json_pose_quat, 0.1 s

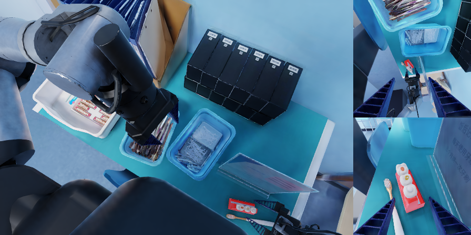R 223 -272 33, 1 87 -50, 100 -1 0, 65. L 255 89 356, 3 -33 -94, 99 -14 8, 65. Camera 150 0 867, 27 16 -95, 50 -87 0
{"right": {"position": [0.223, -0.272, 0.033], "rotation": [0.352, -0.617, -0.607, -0.356], "gripper": 0.065}, "left": {"position": [0.255, 0.089, 0.356], "rotation": [0.137, 0.749, 0.641, -0.095], "gripper": 0.065}}

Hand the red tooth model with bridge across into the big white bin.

{"right": {"position": [0.223, -0.269, 0.030], "rotation": [0.353, -0.617, -0.607, -0.354], "gripper": 0.064}, "left": {"position": [0.255, 0.084, 0.359], "rotation": [0.136, 0.742, 0.648, -0.103], "gripper": 0.064}}
